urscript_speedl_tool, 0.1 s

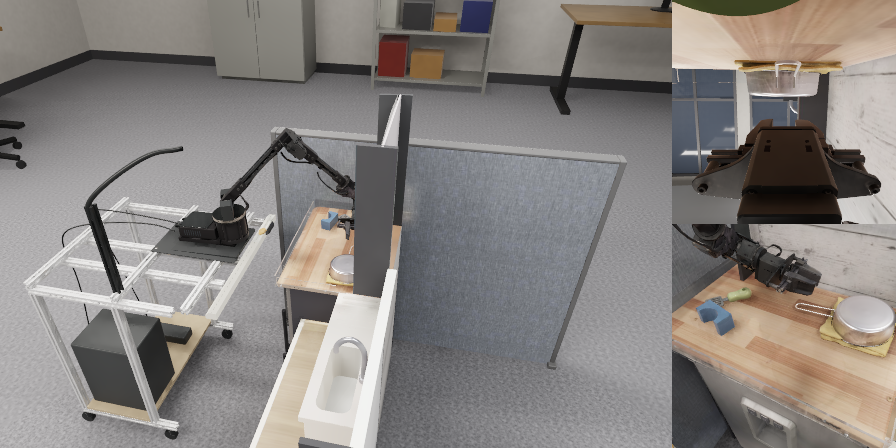R 43 755 1092, -16 22 -96, 99 1 -16, 18. Camera 821, 0 55 84, 100 0 0

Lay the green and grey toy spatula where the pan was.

speedl(in_tool([0.095, -0.004, 0.027, 0.05, 0.64, -0.01]), a=5)
rq_move(179)
